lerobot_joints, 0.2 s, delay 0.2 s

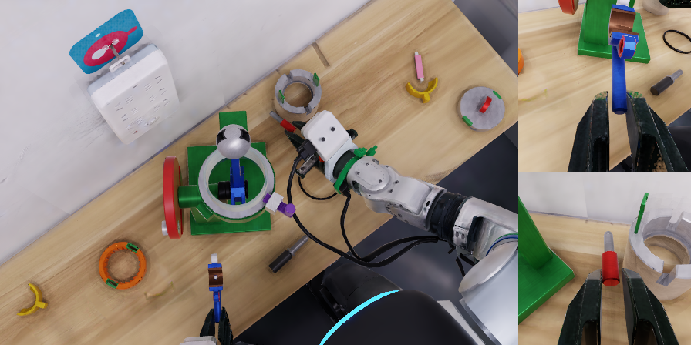R joints -16 -29 32 16 36 -1 -14, 318 -150 52, 88 17 -45, 19 -98 -1, 11. L joints 23 47 -28 -17 -30 -11 -3, 161 104 92, 70 -57 -42, -55 -82 19, 10. Camera 127 59 1050, 17 -12 -98, -60 -80 0
{"right_j1.pos": -15.8, "right_j2.pos": -29.0, "right_j3.pos": 32.1, "right_j4.pos": 16.4, "right_j5.pos": 36.1, "right_j6.pos": -1.4, "right_j7.pos": -13.7, "right_grip.pos": 14, "left_j1.pos": 23.4, "left_j2.pos": 47.2, "left_j3.pos": -27.9, "left_j4.pos": -16.9, "left_j5.pos": -30.1, "left_j6.pos": -10.9, "left_j7.pos": -3.3, "left_grip.pos": 12}

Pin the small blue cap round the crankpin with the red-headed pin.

{"right_j1.pos": -13.9, "right_j2.pos": -30.1, "right_j3.pos": 34.4, "right_j4.pos": 14.0, "right_j5.pos": 31.0, "right_j6.pos": -3.6, "right_j7.pos": -16.7, "right_grip.pos": 0, "left_j1.pos": 20.3, "left_j2.pos": 42.9, "left_j3.pos": -32.1, "left_j4.pos": -20.2, "left_j5.pos": -26.4, "left_j6.pos": -5.0, "left_j7.pos": 2.0, "left_grip.pos": 0}
